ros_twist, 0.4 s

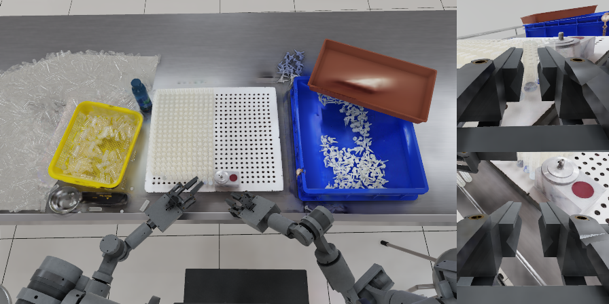R 368 61 100, 49 55 -67, 75 -66 0, 17. L 433 188 80, 72 -69 -4, -69 -71 -13, 13. Camera 7 45 1271, 42 2 -91, 1 -100 -2

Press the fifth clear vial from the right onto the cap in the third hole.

right_twist: {linear: {x: 0.000, y: 0.000, z: 0.000}, angular: {x: 0.00, y: 0.00, z: 0.00}}
right_gripper: {position: 0.018}
left_twist: {linear: {x: 0.009, y: 0.000, z: -0.008}, angular: {x: 0.00, y: 0.00, z: 0.00}}
left_gripper: {position: 0.000}
